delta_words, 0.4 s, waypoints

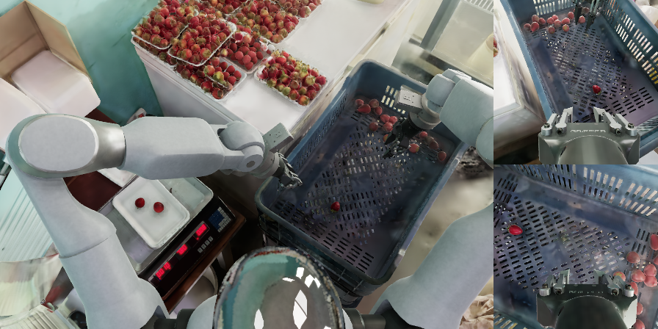R 385 1045 557, -20 98 4, 27 2 96, 43. L 111 961 431, 48 86 16, 45 -9 -89, 38. Camera 1277, -2 90 44, 100 2 0

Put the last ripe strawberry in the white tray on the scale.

R right 0 tipaway 0 open 1 L right 99 down 123 near 39 tipnear 7 ccw 18 tipleft 4 close 1
